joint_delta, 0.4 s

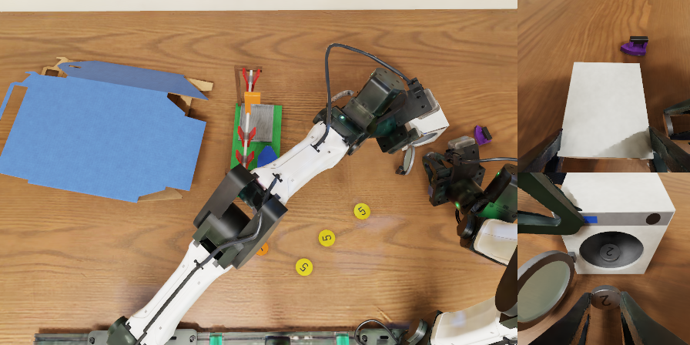R joints -27 101 28 34 -39 -26, 365 -324 39, 82 28 -50, 31 -95 -2, 23. L joints -46 148 124 -11 22 14, 431 -275 78, 26 -79 -55, -95 -32 2, 60. Camera 53 36 883, 32 0 -95, 0 -100 0

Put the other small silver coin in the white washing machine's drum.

R502494515497497503493 L502499499501500501493
